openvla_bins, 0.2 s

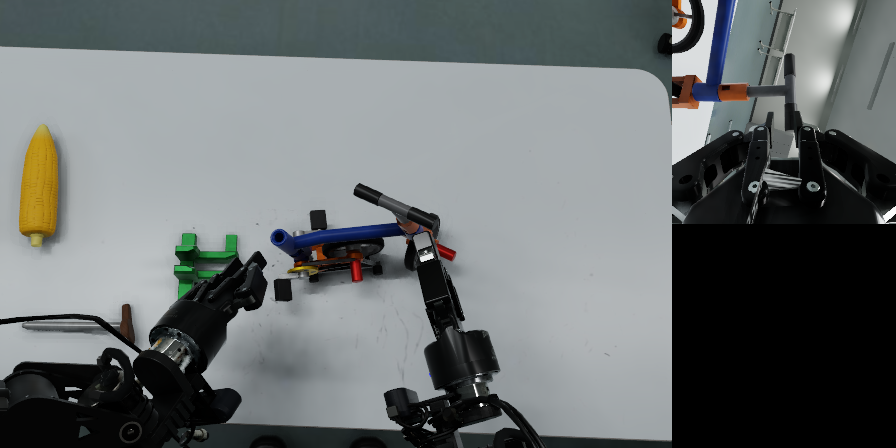R 104 25 854, -24 -91 35, -27 -28 -92, 24. L -113 52 925, 38 -54 75, -80 22 56, 36. Camera 1044, 0 -30 -95

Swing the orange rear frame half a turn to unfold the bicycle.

124 142 148 118 125 117 45 130 126 125 134 123 147 107
